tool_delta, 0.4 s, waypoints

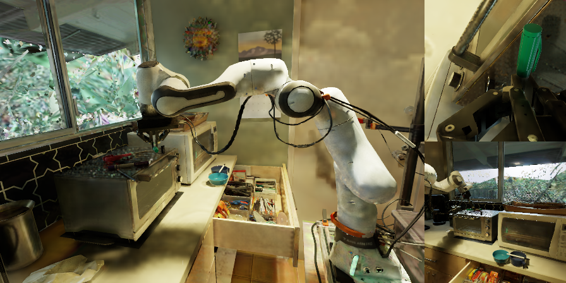R -253 209 869, -14 89 42, -94 1 -33, 12. Camera 517, -1 23 97, 100 4 0

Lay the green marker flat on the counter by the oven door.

R569379472477499455488
